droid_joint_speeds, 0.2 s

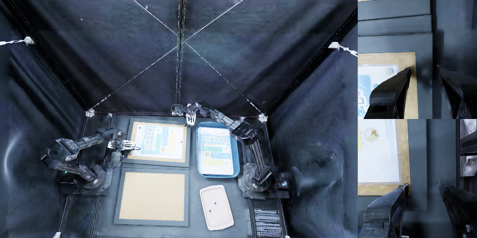R joints -48 37 -18 20 59 -53, 364 -55 38, -5 34 -94, 100 -6 -8, 43. L joints 51 -6 49 -13 56 151, 143 305 39, -24 -5 -97, 5 100 -7, 38. Camera -211 11 1238, 44 -2 -90, 2 -100 3

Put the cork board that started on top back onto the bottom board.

[0.00, -0.02, 0.04, 0.03, -0.05, -0.02, 0.46, 0.01, 0.02, -0.01, -0.01, 0.01, 0.01, 0.56]
